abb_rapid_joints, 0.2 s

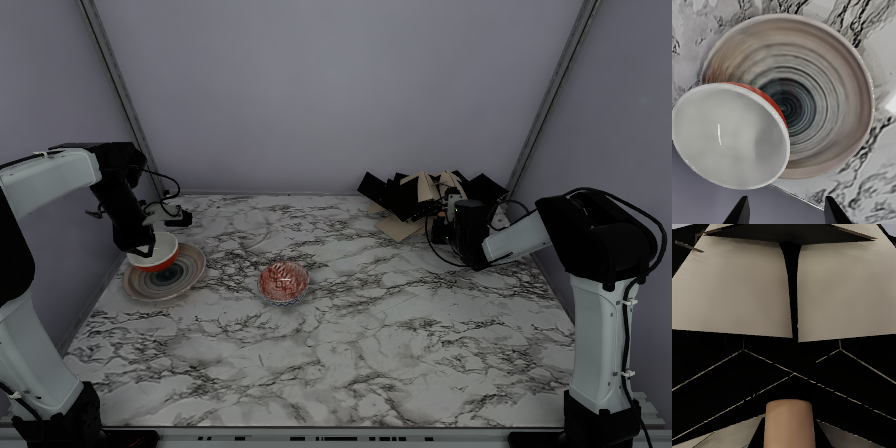R joints 15 122 60 37 11 7, 539 -296 63, 92 4 -39, 3 -100 -4, 22. L joints 2 102 87 -66 -3 67, 365 423 133, 17 6 -98, -89 -43 -18, 44. Camera -173 5 657, 76 -1 -65, 0 -100 1
T_ROB_R: MoveAbsJ [14.8,121.5,60.2,36.6,11.0,7.2], vmax, fine, tool0;
T_ROB_R: g_MoveTo 21.7;
T_ROB_L: MoveAbsJ [1.6,101.6,86.5,-65.7,-3.5,67.0], vmax, fine, tool0;
T_ROB_L: g_MoveTo 44.1;

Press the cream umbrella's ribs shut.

T_ROB_R: MoveAbsJ [14.4,124.2,59.5,35.5,11.0,6.3], vmax, fine, tool0;
T_ROB_R: g_MoveTo 45.2;
T_ROB_L: MoveAbsJ [1.5,101.8,85.4,-65.9,-4.1,66.9], vmax, fine, tool0;
T_ROB_L: g_MoveTo 44.6;
